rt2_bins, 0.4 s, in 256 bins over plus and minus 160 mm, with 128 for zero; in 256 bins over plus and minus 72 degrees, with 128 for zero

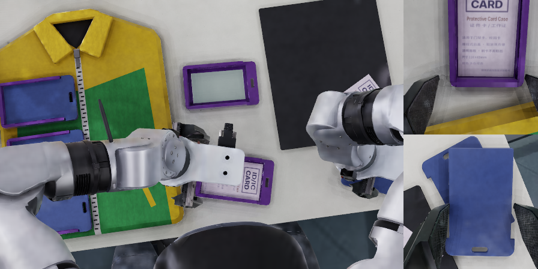R 154 -245 27, -19 -43 -88, -92 40 0, 59. L 185 2 19, -8 -33 -94, -97 25 0, 79. Camera 93 17 987, 15 -2 -99, -14 -99 0

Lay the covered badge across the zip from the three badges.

0 128 143 128 128 129 61 107 128 127 129 128 128 128 95
